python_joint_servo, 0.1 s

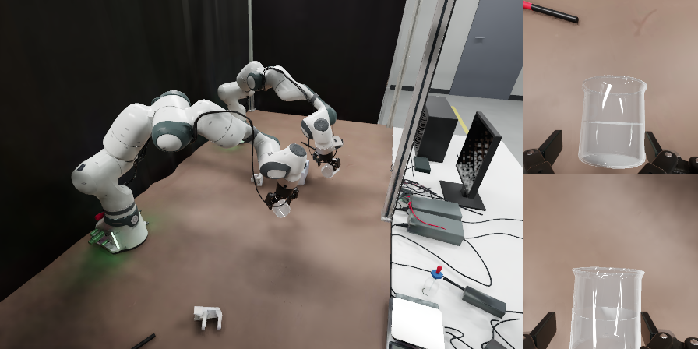R joints 6 43 28 -97 -3 129 -108, 522 -149 48, -25 19 -95, 68 73 -4, 88. L joints -33 52 4 -74 27 115 -119, 662 275 53, 10 46 -88, 97 -25 -2, 88. Camera 838 -1166 854, -31 80 -52, 93 37 0
right.servo_j([0.112, 0.746, 0.484, -1.701, -0.047, 2.254, -1.876])
right.gripper.move(0.088)
left.servo_j([-0.576, 0.905, 0.065, -1.297, 0.464, 2.002, -2.082])
left.gripper.move(0.088)

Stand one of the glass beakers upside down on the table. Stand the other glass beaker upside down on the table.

right.servo_j([-0.017, 0.917, 0.585, -1.536, 0.108, 2.119, -2.055])
left.servo_j([-0.641, 1.017, 0.125, -1.174, 0.530, 1.924, -2.132])
